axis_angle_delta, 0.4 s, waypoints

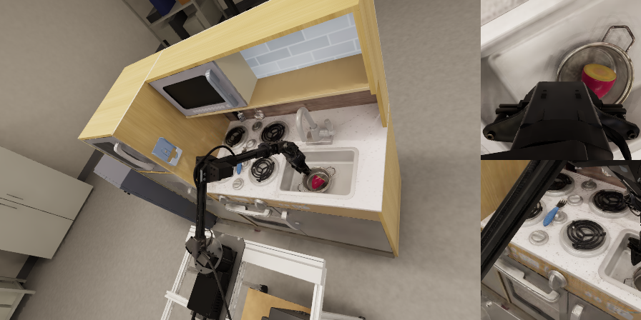R 361 -166 49, -6 -14 -99, -44 -88 15, 24. Camera -13 -501 791, 40 60 -69, 28 -80 -53

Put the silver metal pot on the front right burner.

position: -0.4 -0.3 -2.6; rotation: -0.04 -1.00 -0.07 0.2; gripper: 2.4
